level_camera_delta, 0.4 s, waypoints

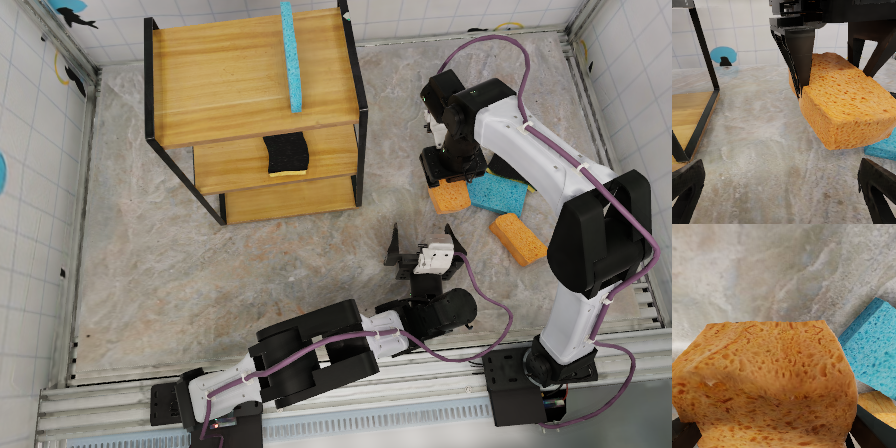R 203 785 351, 2 100 -3, 97 -2 22, 57. L 153 792 251, 2 13 99, 100 3 -2, 95. Camera 873, -1 95 32, 100 1 0

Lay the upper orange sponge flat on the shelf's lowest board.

R472504496503519503487 L500498500500497500501
